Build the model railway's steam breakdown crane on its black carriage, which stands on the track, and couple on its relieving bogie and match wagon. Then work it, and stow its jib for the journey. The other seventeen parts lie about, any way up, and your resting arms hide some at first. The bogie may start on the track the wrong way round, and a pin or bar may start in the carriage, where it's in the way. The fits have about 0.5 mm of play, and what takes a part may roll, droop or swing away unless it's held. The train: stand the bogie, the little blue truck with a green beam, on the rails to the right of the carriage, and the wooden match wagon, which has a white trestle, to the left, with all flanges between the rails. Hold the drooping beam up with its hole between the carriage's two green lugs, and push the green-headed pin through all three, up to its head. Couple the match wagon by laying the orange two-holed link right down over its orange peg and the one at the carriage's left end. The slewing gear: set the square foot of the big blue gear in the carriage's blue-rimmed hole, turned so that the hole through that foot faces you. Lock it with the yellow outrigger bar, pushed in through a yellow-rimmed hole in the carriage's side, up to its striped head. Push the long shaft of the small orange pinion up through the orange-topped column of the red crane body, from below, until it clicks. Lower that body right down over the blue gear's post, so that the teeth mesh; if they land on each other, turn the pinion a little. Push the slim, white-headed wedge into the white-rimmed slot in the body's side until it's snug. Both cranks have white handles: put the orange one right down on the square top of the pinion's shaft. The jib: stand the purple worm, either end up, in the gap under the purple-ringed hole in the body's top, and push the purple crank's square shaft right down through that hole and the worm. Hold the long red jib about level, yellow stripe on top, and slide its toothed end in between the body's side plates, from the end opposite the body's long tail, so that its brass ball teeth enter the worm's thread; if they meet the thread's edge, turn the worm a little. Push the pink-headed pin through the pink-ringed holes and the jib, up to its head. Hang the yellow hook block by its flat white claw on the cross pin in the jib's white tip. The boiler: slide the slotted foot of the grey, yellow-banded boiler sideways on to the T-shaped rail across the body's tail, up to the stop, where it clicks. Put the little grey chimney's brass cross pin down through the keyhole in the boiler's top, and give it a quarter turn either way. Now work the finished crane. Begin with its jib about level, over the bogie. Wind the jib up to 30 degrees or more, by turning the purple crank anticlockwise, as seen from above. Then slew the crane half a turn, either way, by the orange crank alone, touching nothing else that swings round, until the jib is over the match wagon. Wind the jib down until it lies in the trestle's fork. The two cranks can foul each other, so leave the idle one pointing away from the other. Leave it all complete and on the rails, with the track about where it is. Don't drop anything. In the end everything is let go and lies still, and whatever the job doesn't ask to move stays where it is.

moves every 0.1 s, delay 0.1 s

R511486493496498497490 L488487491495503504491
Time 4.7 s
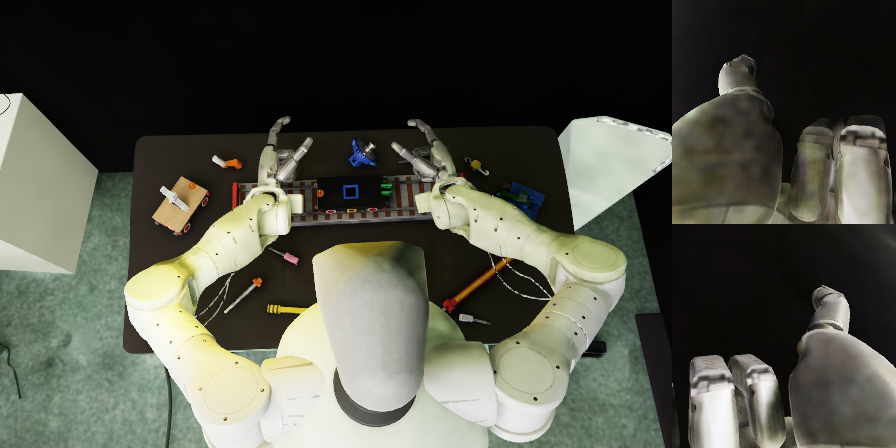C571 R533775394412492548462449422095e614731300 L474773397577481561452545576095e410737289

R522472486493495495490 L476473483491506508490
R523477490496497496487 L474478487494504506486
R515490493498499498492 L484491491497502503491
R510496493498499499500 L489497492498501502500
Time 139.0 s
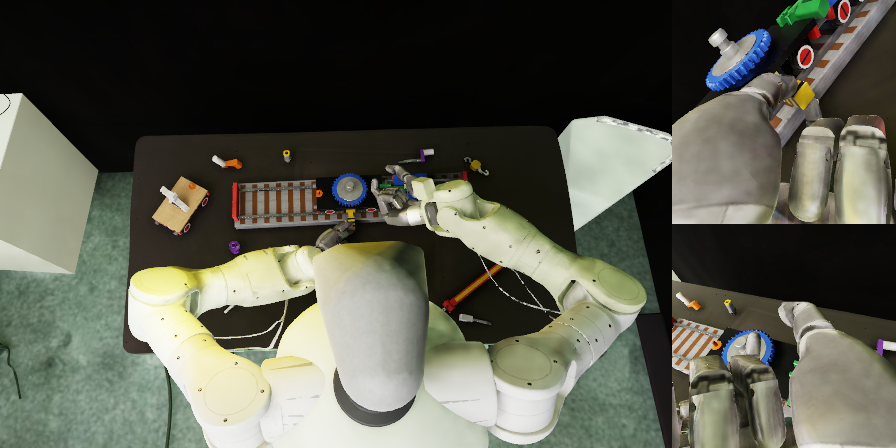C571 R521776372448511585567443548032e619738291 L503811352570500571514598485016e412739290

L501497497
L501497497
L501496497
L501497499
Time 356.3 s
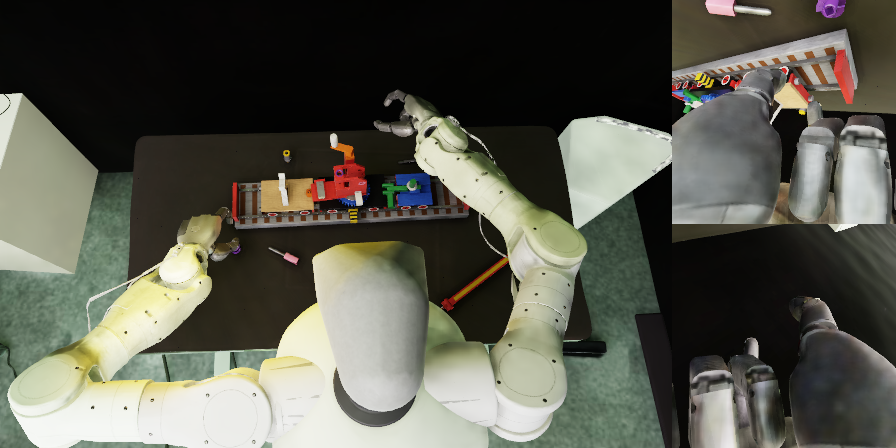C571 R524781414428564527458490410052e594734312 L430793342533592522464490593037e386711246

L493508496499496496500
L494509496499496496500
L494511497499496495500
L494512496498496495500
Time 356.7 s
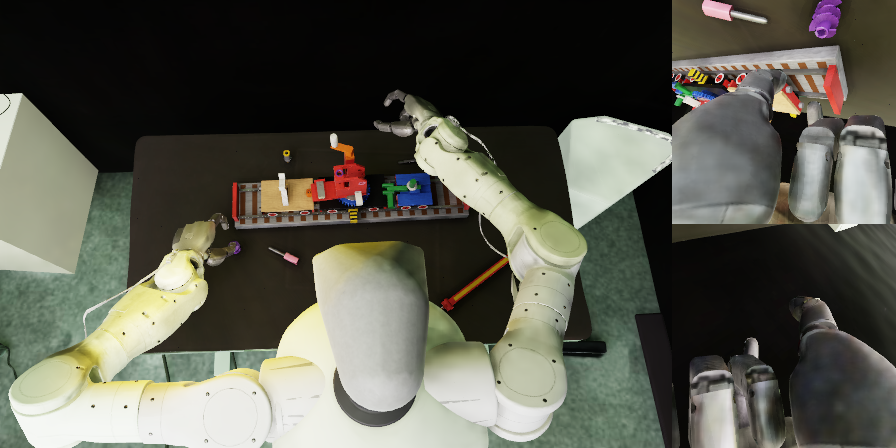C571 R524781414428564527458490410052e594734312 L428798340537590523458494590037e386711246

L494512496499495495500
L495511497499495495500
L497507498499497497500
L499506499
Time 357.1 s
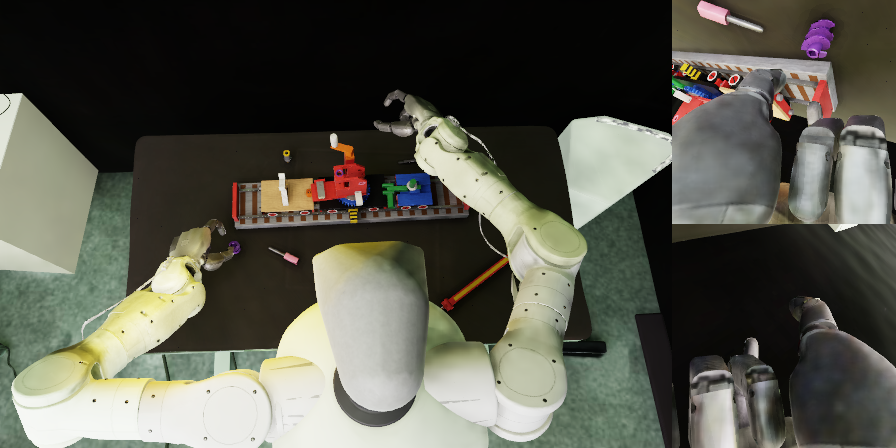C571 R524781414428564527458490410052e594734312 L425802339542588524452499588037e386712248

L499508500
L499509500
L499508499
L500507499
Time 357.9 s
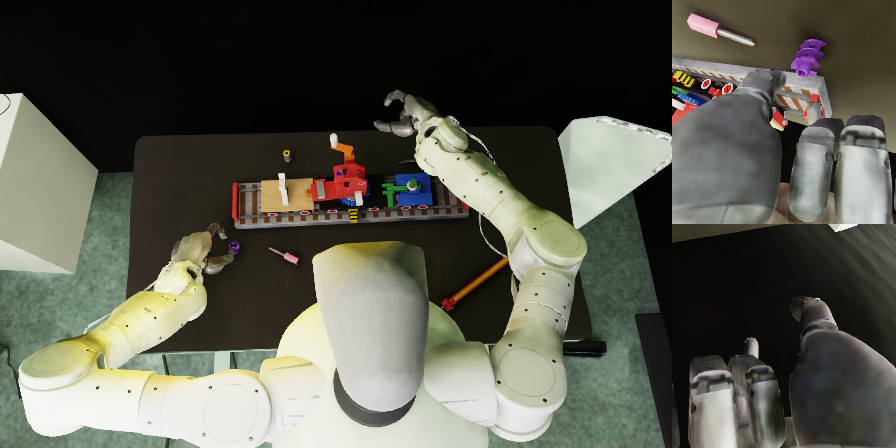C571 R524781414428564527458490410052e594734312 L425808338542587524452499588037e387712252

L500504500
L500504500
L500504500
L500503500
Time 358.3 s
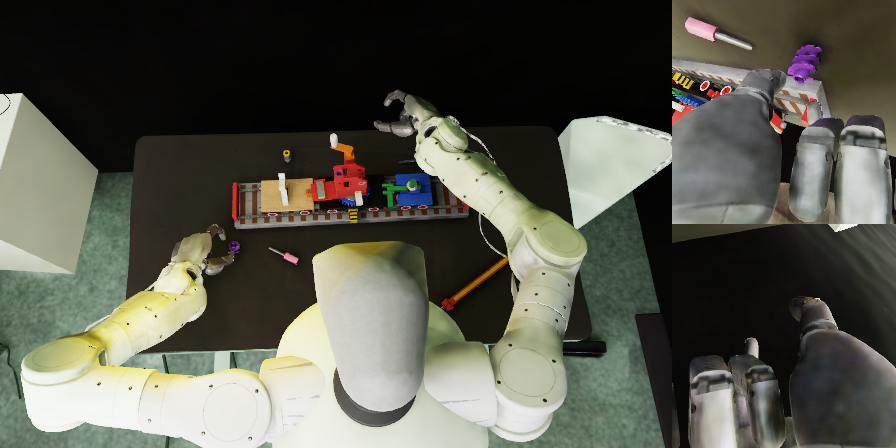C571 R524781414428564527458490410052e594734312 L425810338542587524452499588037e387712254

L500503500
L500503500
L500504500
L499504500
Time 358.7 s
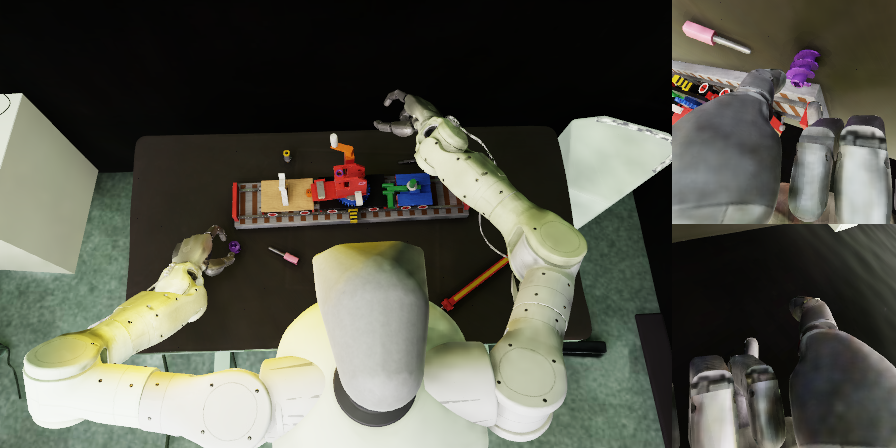C571 R524781414428564527458490410052e594734312 L424811338542587524452499588037e387713255

L499503500500499499500
L500503500
L500503500
hold
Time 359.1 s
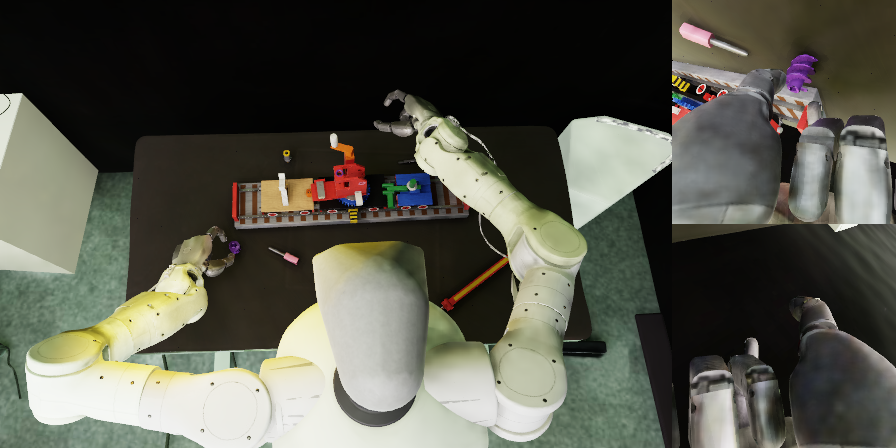C571 R524781414428564527458490410052e594734312 L424813338543587524451500587037e387713256

hold
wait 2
L501501501500499500500
L501503501500498500500
L501504500500497500500
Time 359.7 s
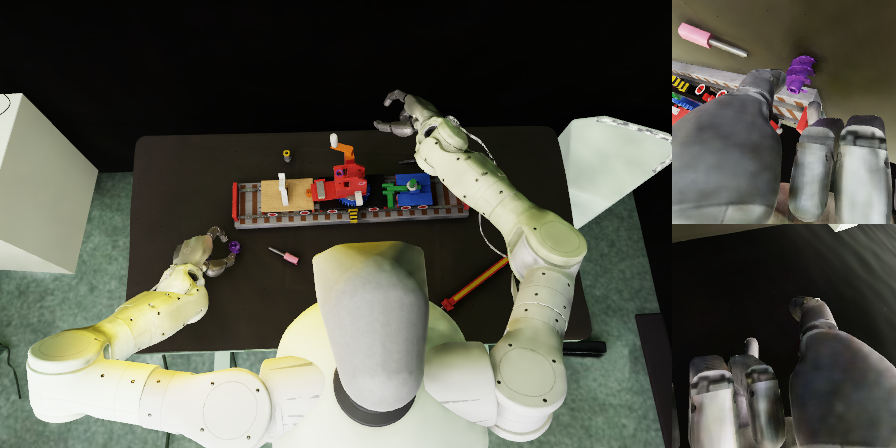C571 R524781414428564527458490410052e594734312 L425813338543587525450500587037e388713257

L501503500500497501500
L502503501500497501500
L501502501
L501503500500498500500
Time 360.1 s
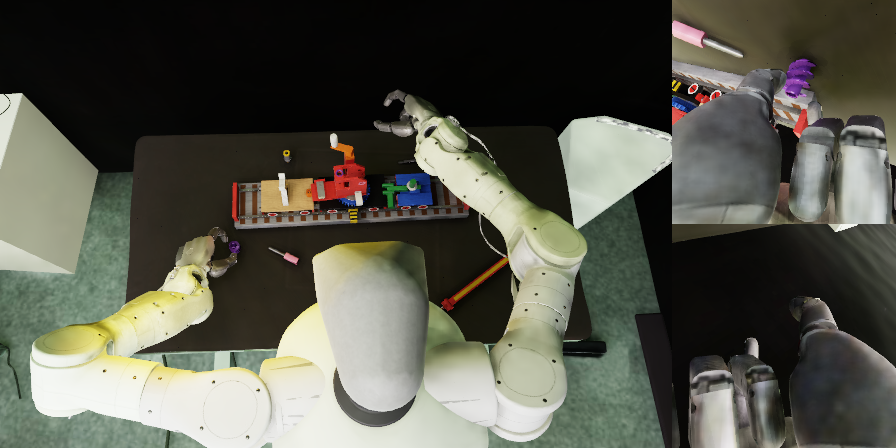C571 R524781414428564527458490410052e594734312 L425814338541587527447499585037e388714259

L501503500500497500500
L501503501500497500500
L502503501500497500500
L502503501500497500500
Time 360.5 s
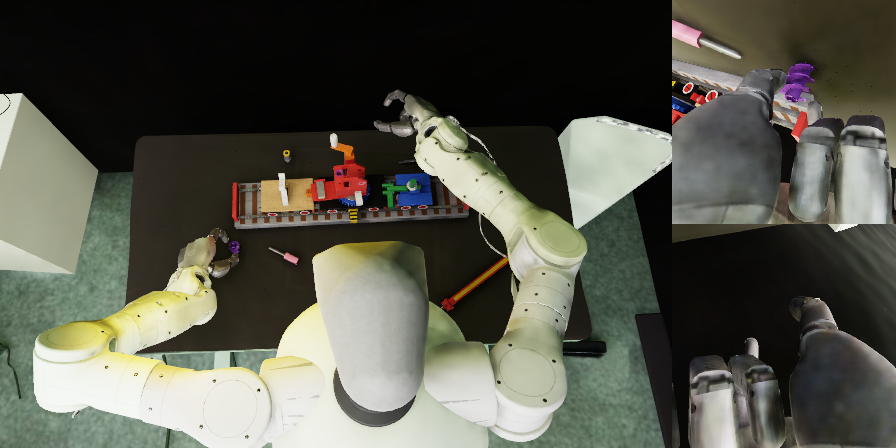C571 R524781414428564527458490410052e594734312 L425816339540587529443499582037e389714261

L501502500
L501502501500498500500
L501503501500497500500
L501503501500497500500
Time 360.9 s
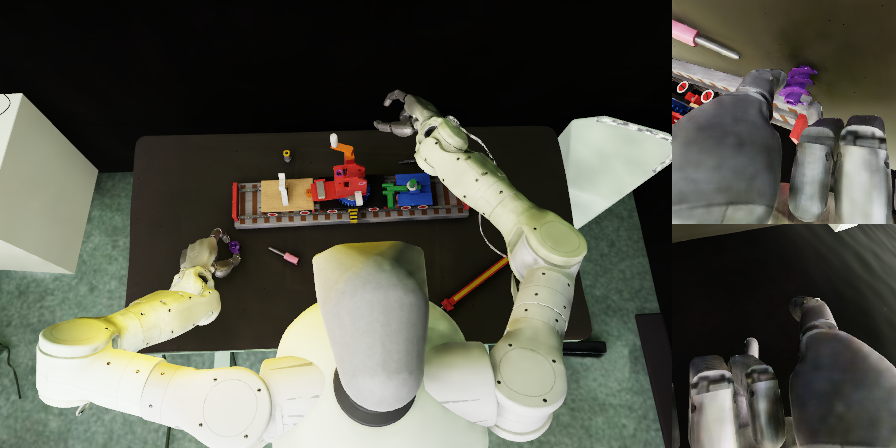C571 R524781414428564527458490410052e594734312 L426817339539587530440499580037e389715263

L501503501500497500500
L501503501500497500500
L501502500
L501502501
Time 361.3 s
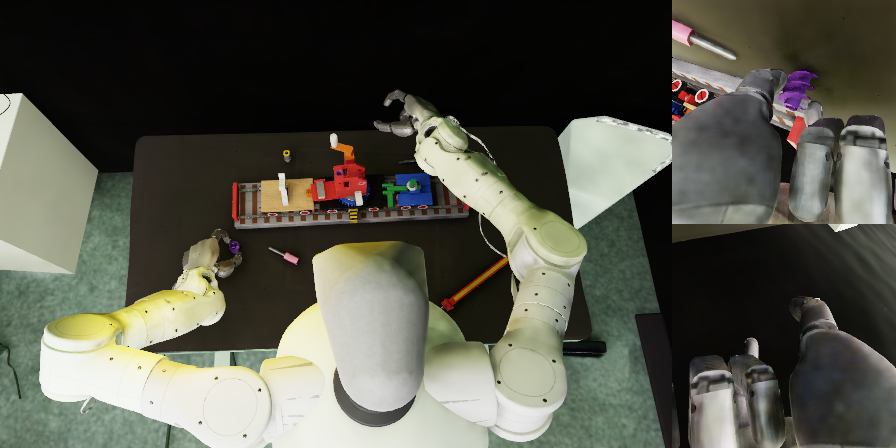C571 R524781414428564527458490410053e594734312 L427818339538587531438499578037e390716265

L501503501
L501503501500499500500
L501503501
L501503502501498500500
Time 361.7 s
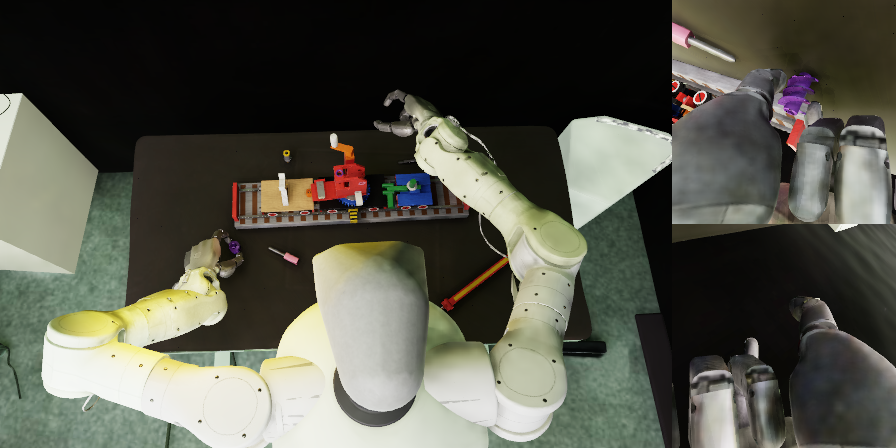C571 R524781414428564527458490410053e594734312 L427819339538587531437499578037e390717266

L501503502
L501503501
L501503501
L501503501
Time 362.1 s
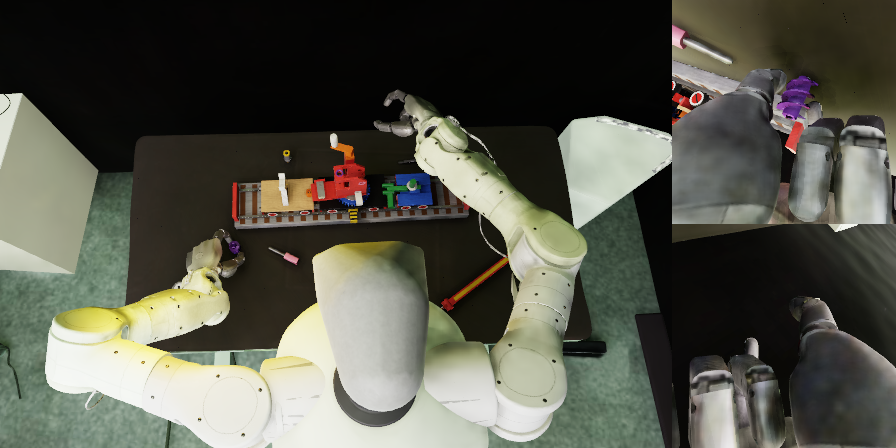C571 R524781414428564527458490410053e594734312 L427820340537587533436499577037e391717268

L501502501
hold
hold
hold
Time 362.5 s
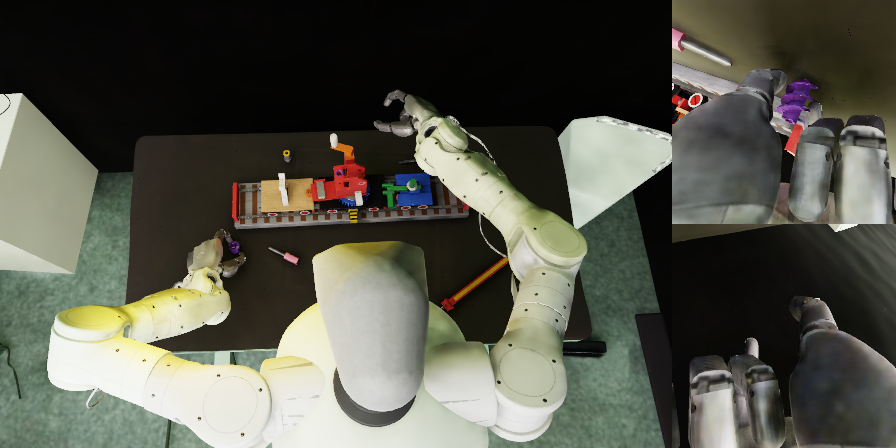C571 R524781414428564527458490410053e594734312 L428821340537587533436499577037e391718268

L500500501500500500473
L500500500500500500473
L500500500500500500490
L500500500500500500490
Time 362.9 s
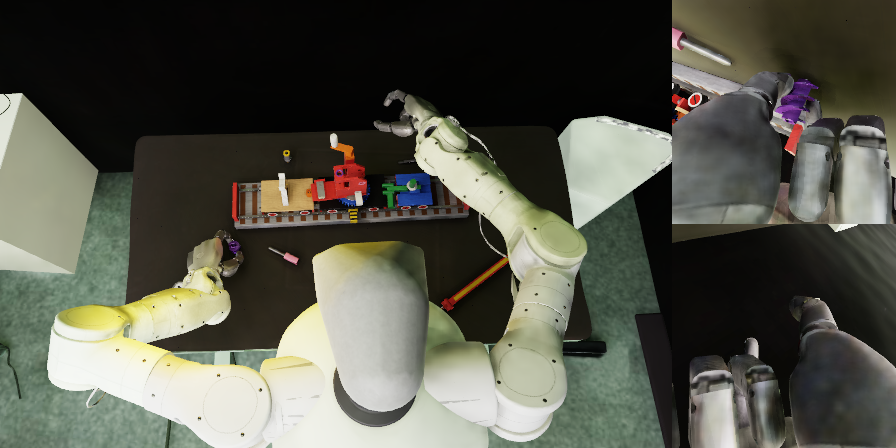C571 R524781414428564527458490410053e594734313 L428821340537587533436499577024e391718268

L500500500500500500490
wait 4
R497499498500497498500 L500494500
R495499495500495497500 L500488500
R494498494500494496500 L499486500
R494498494501493496500 L499486500
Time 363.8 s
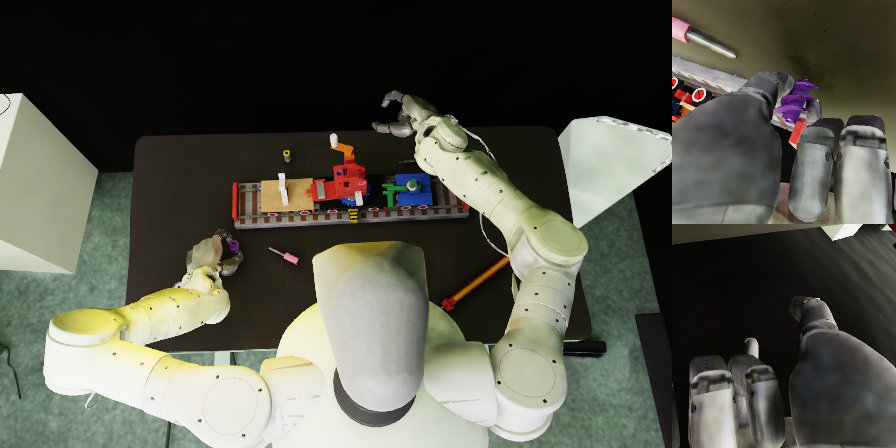C571 R523780413429567522463491408053e595733313 L428817340538587533436499577024e390716266

R495498496501495498500 L499490500
R495502496500497498500 L500490501
R493503495500497498500 L502488501499501500490
R491503494500496498500 L502486501
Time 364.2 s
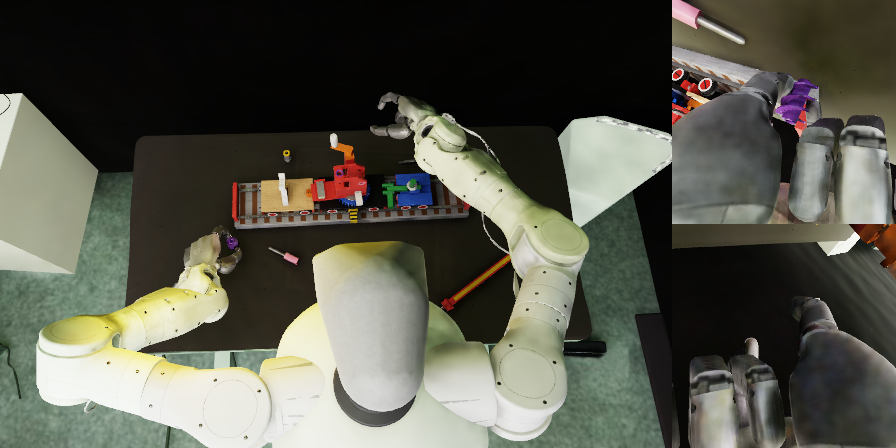C571 R520780411430569519468493405053e594732313 L428812341538587532437499577024e389714262

R491503494500496498500 L502486502
R490503494501496498500 L502486502
R490503494501496498500 L502486502500501500490
R491503494500496498500 L502486502
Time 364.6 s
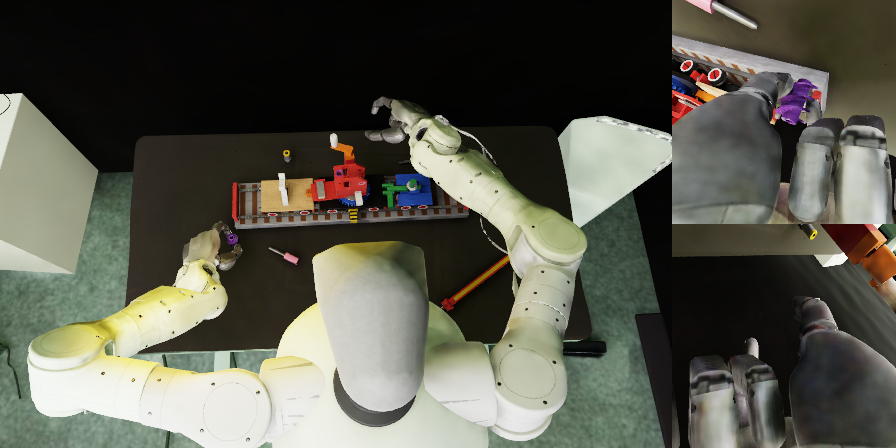C571 R517782408431570516473495404053e594732314 L429806341538587531437499578024e388712258

R493503495500497498500 L502489501
R494503497500497498500 L503490502500501500490
R494504497500497498500 L505489504500503500490
R494505497501496498500 L506488504500503500490
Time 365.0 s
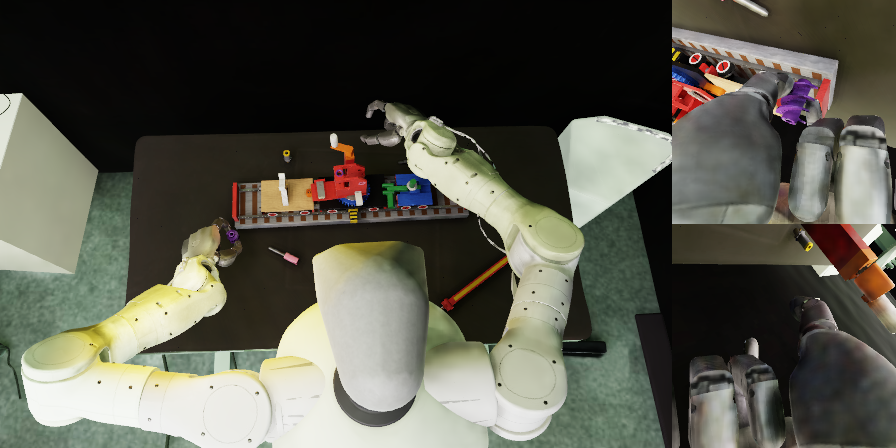C571 R514783407432572513478496403053e592732314 L431801342539587531439499579024e387712255

R494505497501496498500 L507488504500503500490
R494505497500496498500 L506488504500503500490
R493504497500496498500 L506488504500503500490
R493504497500497498500 L507488504500503500490
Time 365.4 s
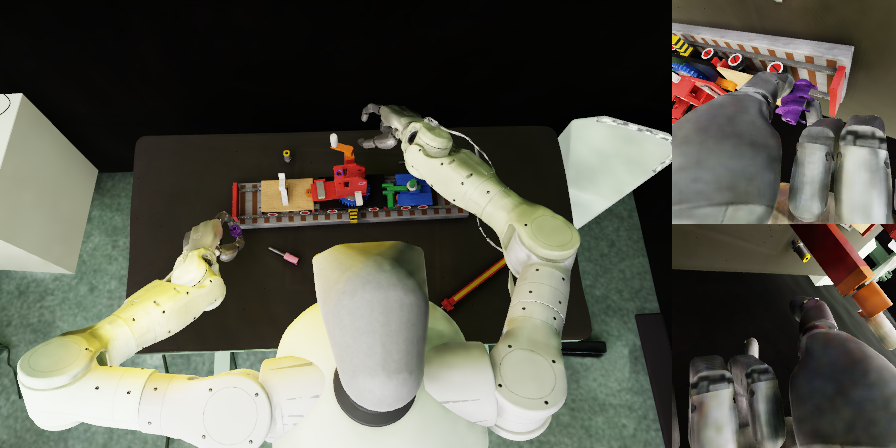C571 R512785405434574509483498401053e591732315 L434796344540587529443500582024e387711254

R495504497500497498500 L506490503
R498502499 L506492504500502500490
L508492505500503500490
L510490505500503500490
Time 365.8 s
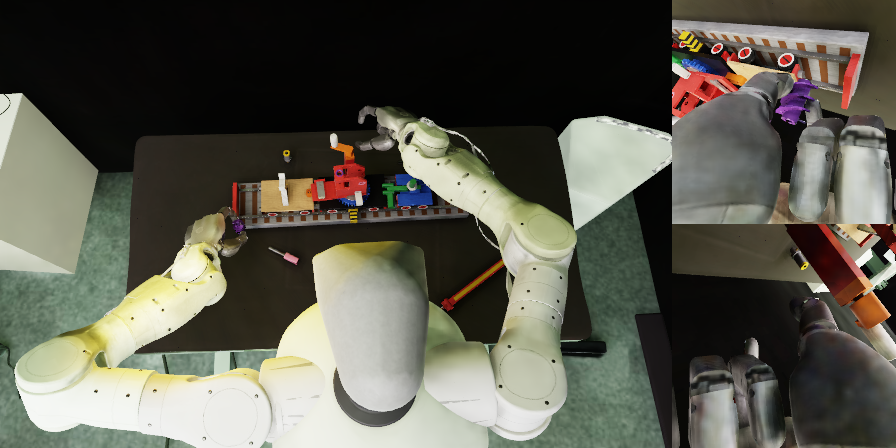C571 R511786405435575508486498401053e590732315 L436792346541587527446499584024e387710254

L510490505500503500490
L509491505500503500490
L509491505
L510490505500503499490
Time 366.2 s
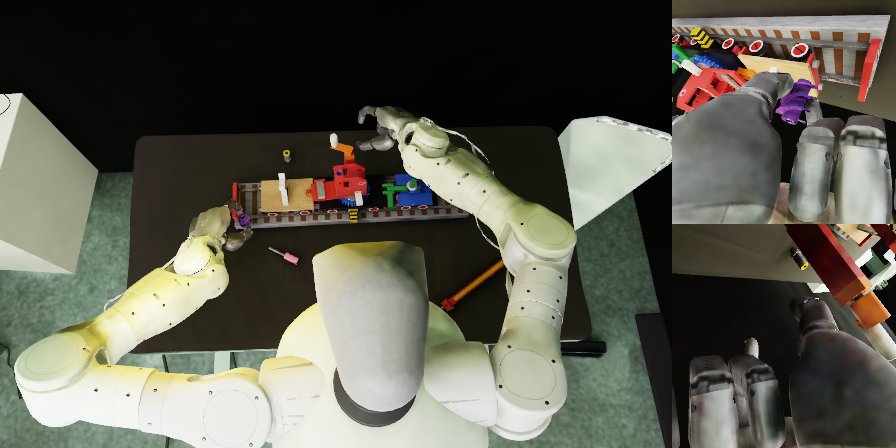C571 R511786405435575508486498401053e590732315 L440788348542587526449499586024e387709255

L508492504
L508494505500502500490
L510494506499503500490e503493511
L511493506499503500490
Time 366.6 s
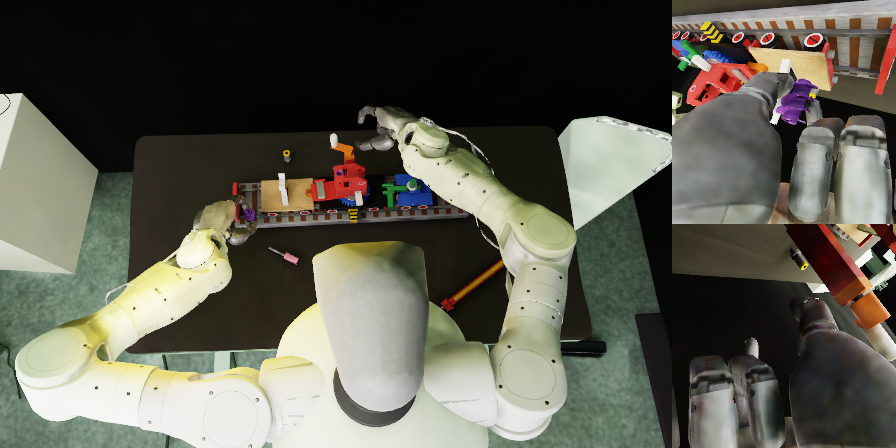C571 R511786405435575508486498401053e590732315 L444785351544587524452500588024e388708258

L511492506500503500490
L511493506500503500490
L511493506
L511493506500503500490
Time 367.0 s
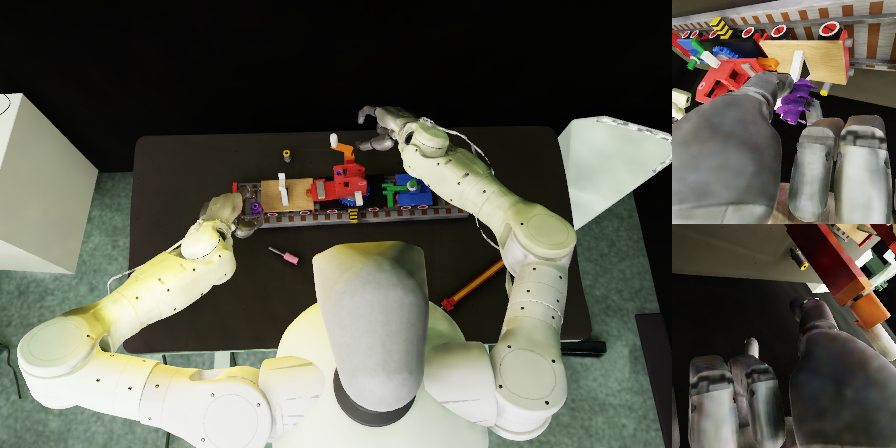C571 R511786405435575508486498401053e590732315 L448782353545586522456500590024e389706262

L509495505
L510496505500502500490
L511496505500503500490
L512496506500503500490
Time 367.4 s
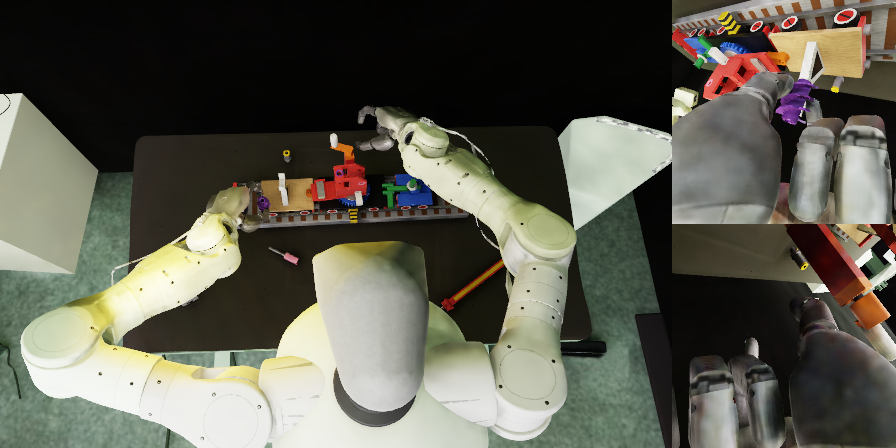C571 R511786405435575508486498401053e590732315 L453780356546586520460500591024e390705266

L512496506500503500490e507490514
L512496506500503500490e507489515
L513494507500503500490
L513495506500503500490
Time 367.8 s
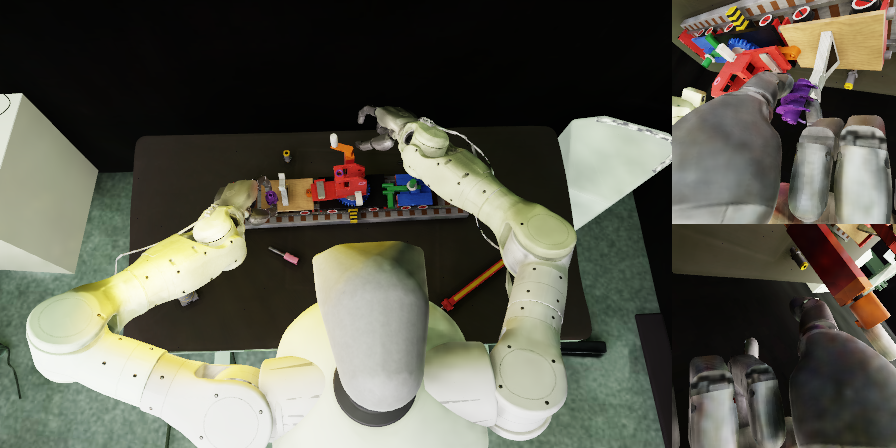C571 R511786405435575508486498401053e590732315 L458778359547586518463500593024e392702271

L510496505
L510498505499502500490
L512499505499503500490
L513499505500504500490
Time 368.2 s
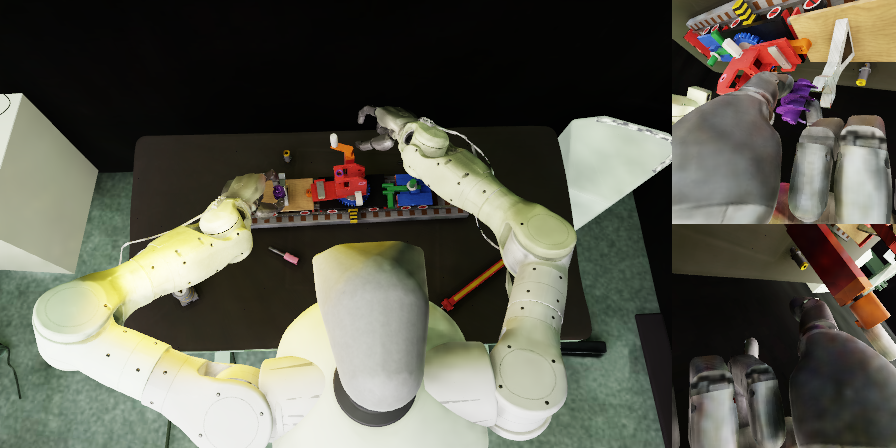C571 R511786405435575508486498401053e590732315 L462777361548586516467500594024e395700276

L513500505500503500490e510491514
L513499506500503499490e511490515
L514498507500503500490
L513499506500503500490
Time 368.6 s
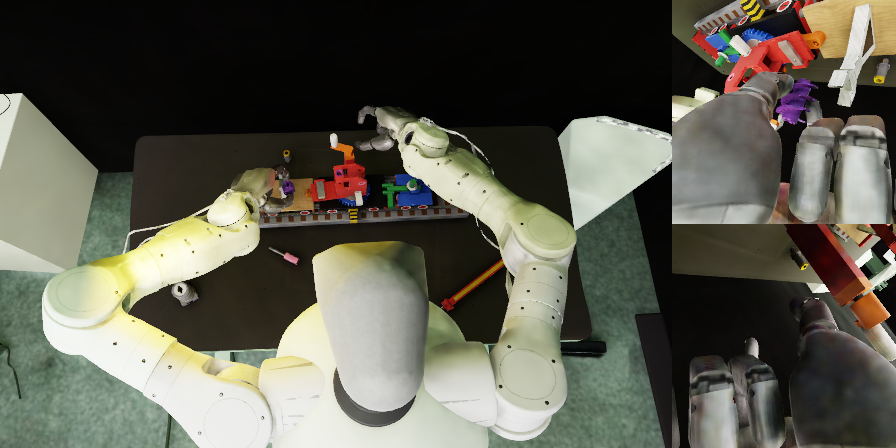C571 R511786405435575508486498401053e590732315 L468777364549586514471500596024e398698281

L510499504
L511501504500503500490
L512503505500503500490
L513503504499503500490e513494513
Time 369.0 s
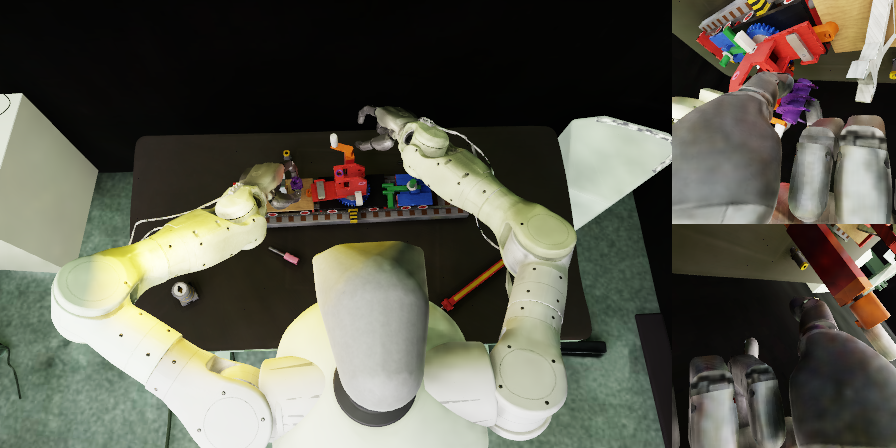C571 R511786405435575508486498401053e590732315 L472777366549586513475500597024e401697286

L513503504499504500490e513493513
L514502505500504500490
L513503505500503500490
L513503505500503500490
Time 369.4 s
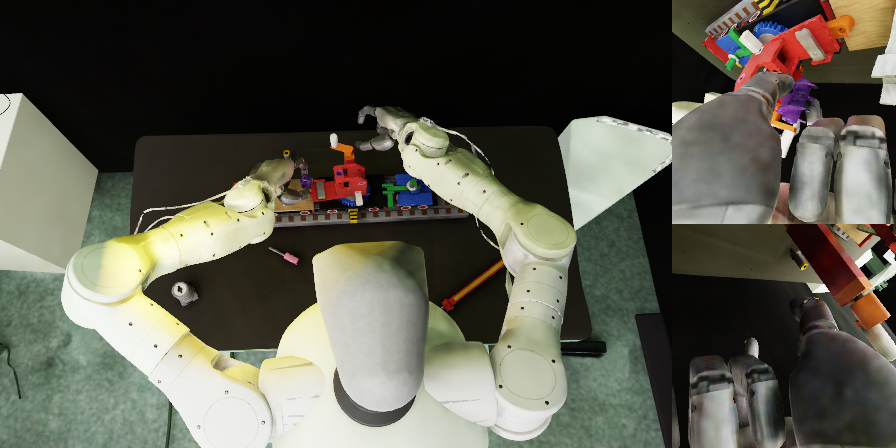C571 R511786405435575508486498401053e590732315 L478778369550586510480501598024e405696291

L511503504500503500490
L509504502
L508506501
L508506502e510498508
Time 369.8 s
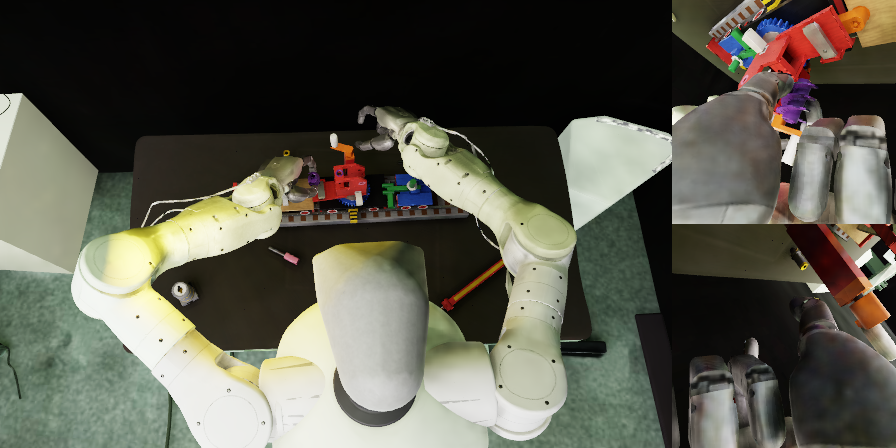C571 R511786405435575508486498401053e590732315 L482780370550586508483501598024e409697294

L507505502500501500490e510497508
L506504501
L505504501
L505504501
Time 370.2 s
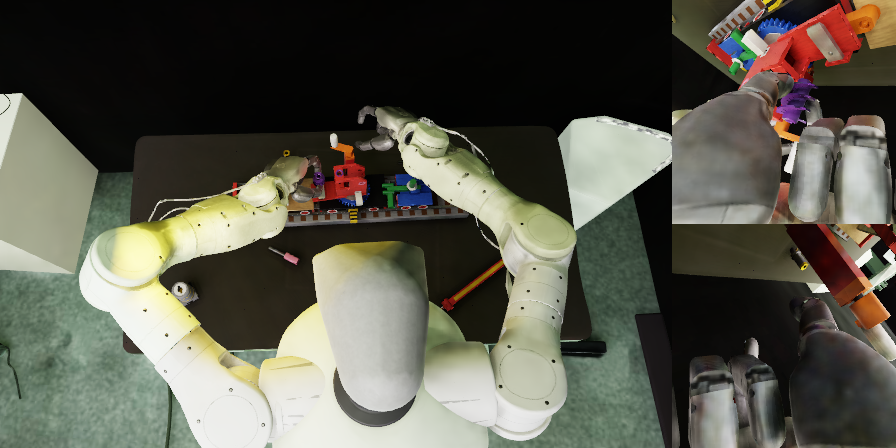C571 R511786405435575508486498401053e590732315 L484782371550586508484501599024e411697297

L504503501
L503503501
L503503501500501500490
L503503501
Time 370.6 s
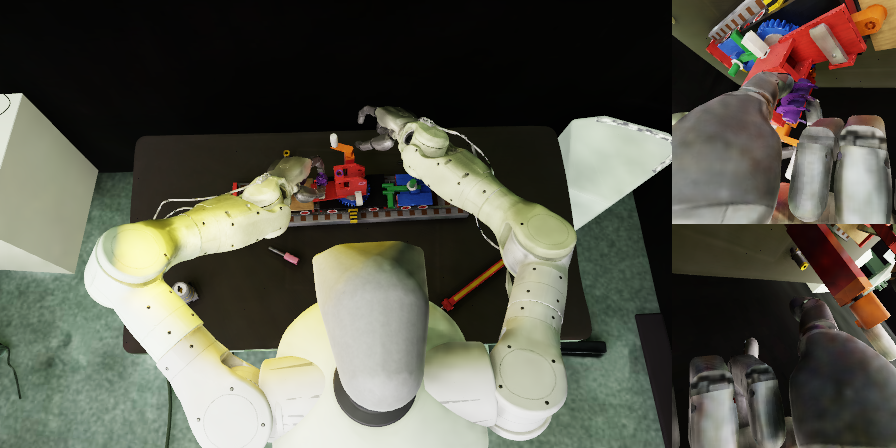C571 R511786405435575508486498401053e590732315 L486783371550586508484500599024e413697298

L504502501
L504502501e507496504
L503502501e507496504
L503502500
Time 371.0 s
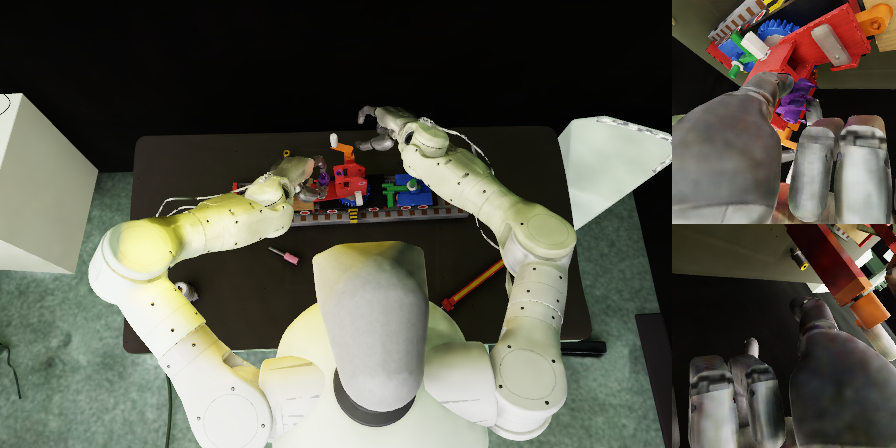C571 R511786405435575508486498401053e590732315 L487784372550586507485501599024e414697299

L502502500
L502502501
L503502501
L503502501
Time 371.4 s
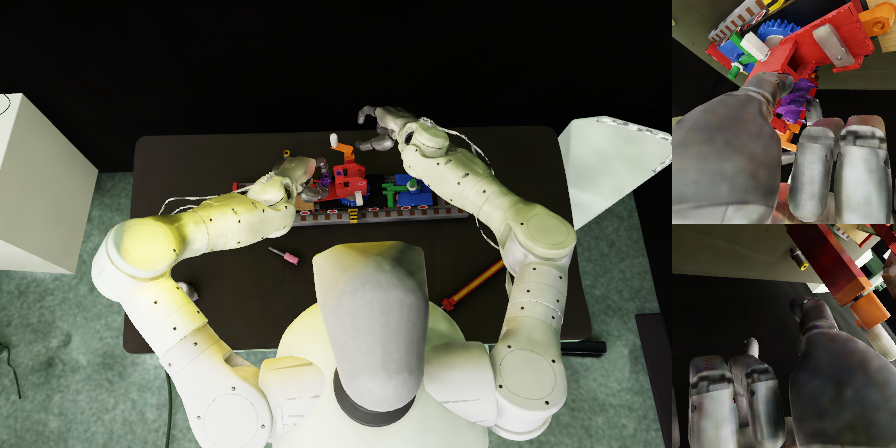C571 R511786405435575508486498401053e590732315 L488785372550586507485500599024e416697300

L502503501
L502502501
hold
hold
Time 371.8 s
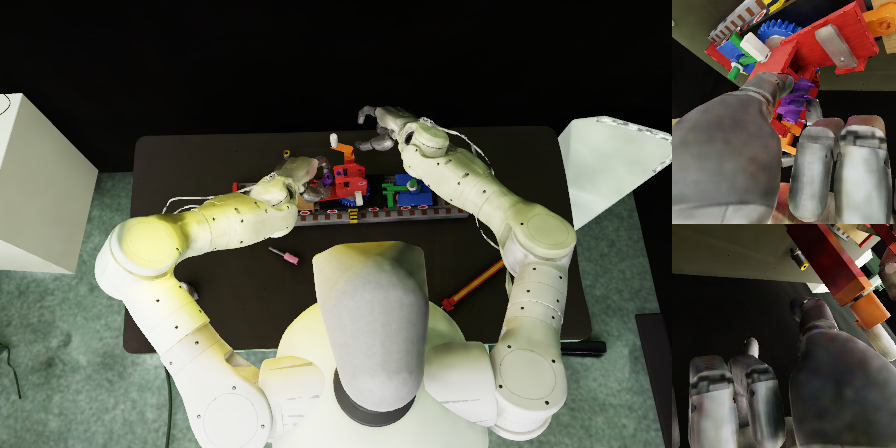C571 R511786405435575508486498401053e590732315 L489785372550586507485500599024e416698301

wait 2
L502500500499501500490
L503500500
L502500499
L502500500
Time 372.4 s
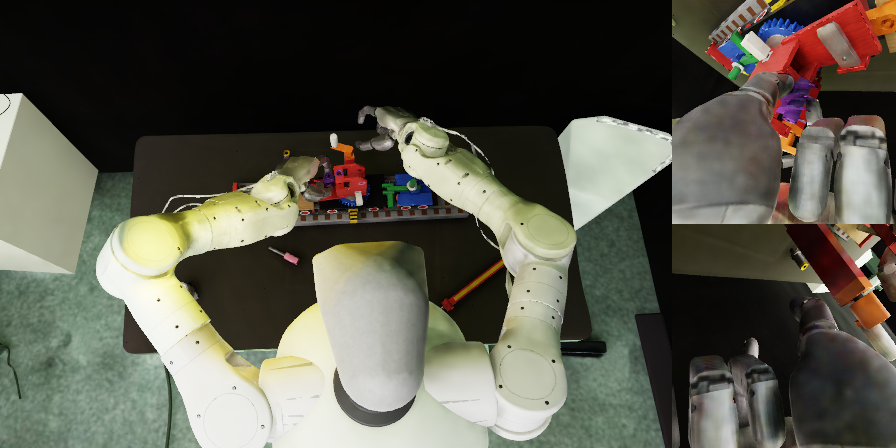C571 R511786405435575508486498401053e590732315 L489785372550586506485501599024e417698301

L503500500
L504500500
L504500500
L503500500
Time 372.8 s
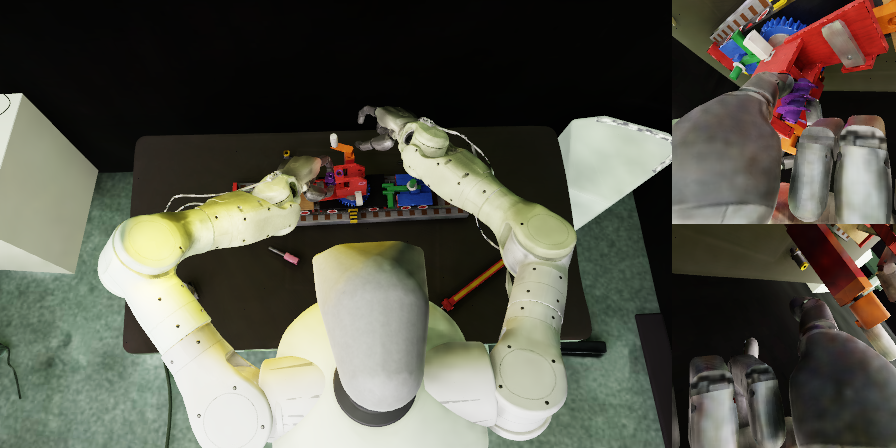C571 R511786405435575508486498401053e590732315 L491785372551586506486501599024e418698302

L503500500
L504500500
L504500500
L502500500
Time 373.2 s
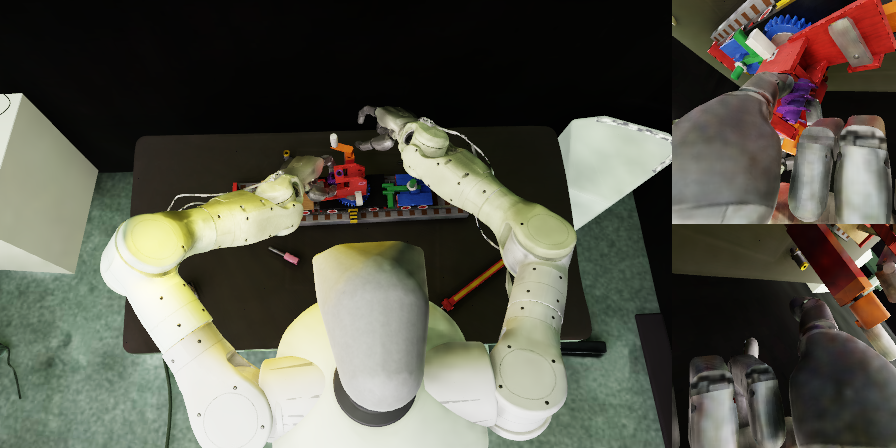C571 R511786405435575508486498401053e590732315 L492785373550586506486501599024e419698302

L502500501e506495502
L503500501e507495503
L504500500
L504500500
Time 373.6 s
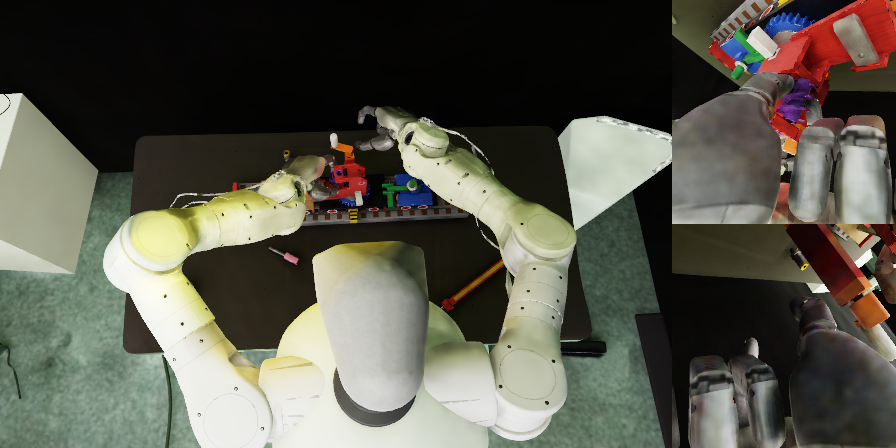C571 R511786405435575508486498401053e590732315 L493785373550586506486501599024e420697303

L504500500
L503500500
L503500500
L503500501
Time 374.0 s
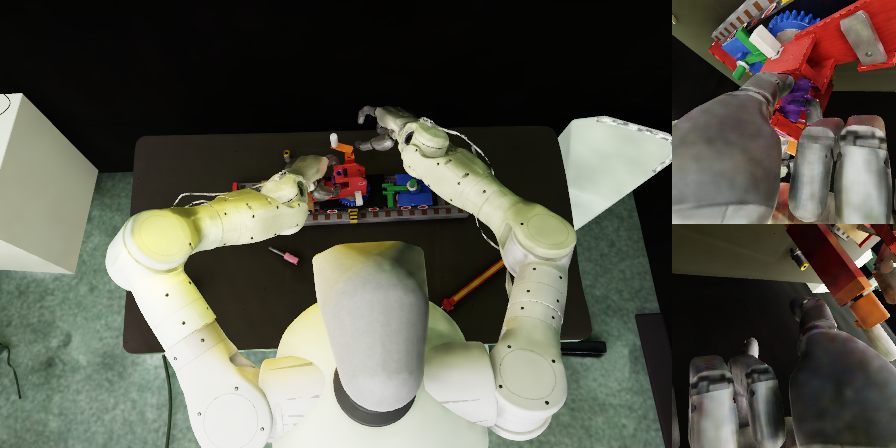C571 R511786405435575508486498401053e590732315 L495785373550586506486501599024e421697304

L503500501
L502500500
hold
hold
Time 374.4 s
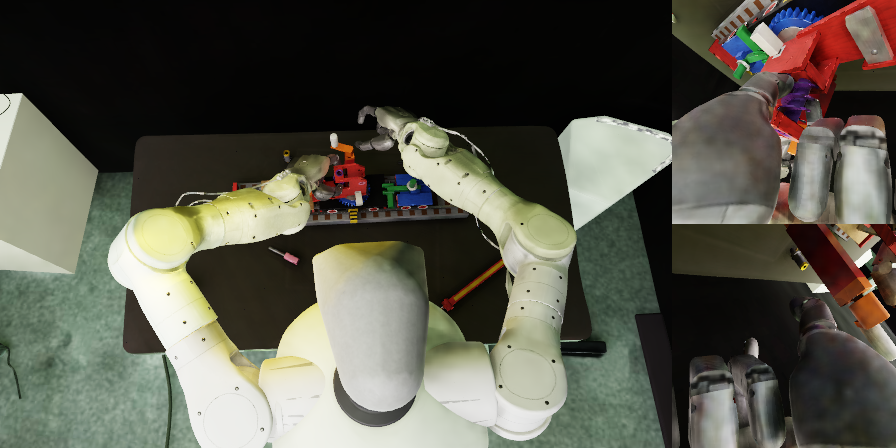C571 R511786405435575508486498401053e590732315 L496785373550586506486501599024e422697304

hold
L500500500500500500514
hold
L500500500500500500495
L500500500500500500488
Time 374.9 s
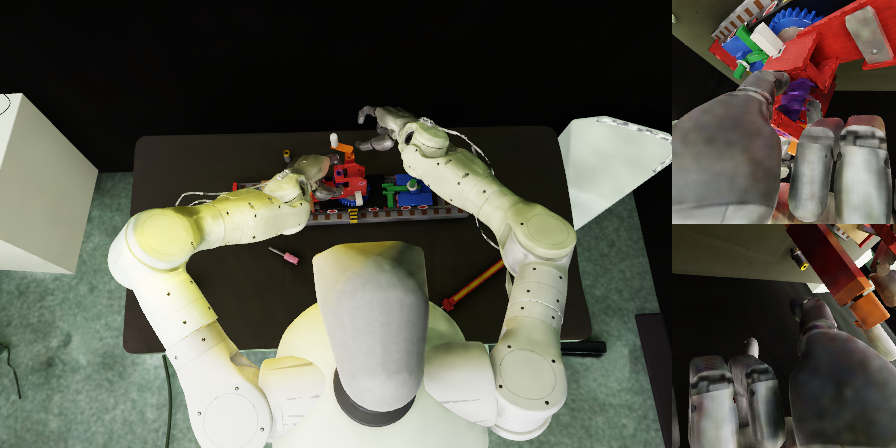C571 R511786405435575508486498401053e590732315 L496785373550586506486501599028e422697304

L500500500500500500494
hold
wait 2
L500500500500500500511
L499500499500500500511
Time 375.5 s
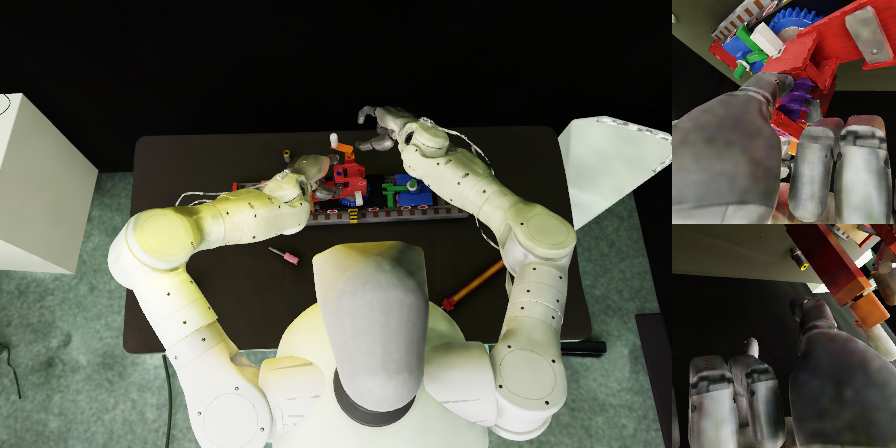C571 R511786405435575508486498401053e590732315 L496785373550586506486501599026e422697304

L497499499500500500514
L496499499500500500511
L498500499500501500506
hold
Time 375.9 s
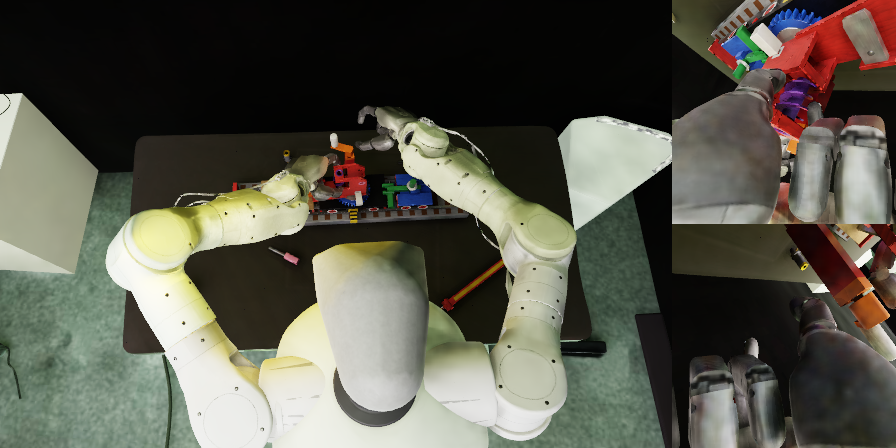C571 R511786405435575508486498401053e590732315 L495785373551586506486501599039e421697304

L497499499
L495498499
L494498499
L495499499
